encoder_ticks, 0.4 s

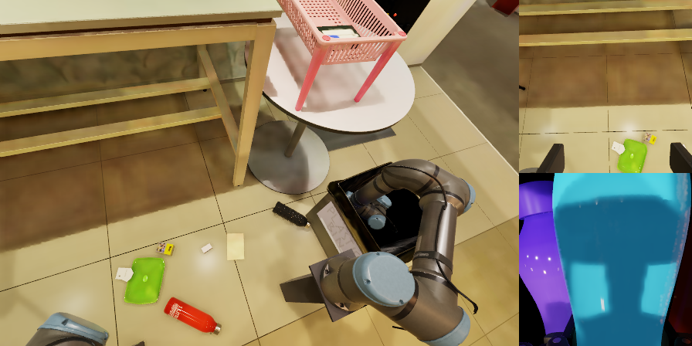R joints -143 -185 -81 -27 96 -54, 184 -808 86, -12 34 -93, -3 -94 -34, 63. L joints -46 -53 -110 -86 72 41, 371 439 1053, 48 0 -88, -2 -100 -1, 88. Camera 86 -14 1394, 40 -29 -87, -34 -93 15
418,-58,1131,1745,3135,1433,63,1523,1441,800,1067,2868,2517,88

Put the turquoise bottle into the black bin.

418,-65,1138,1744,3135,1433,34,1523,1441,800,1067,2868,2517,88
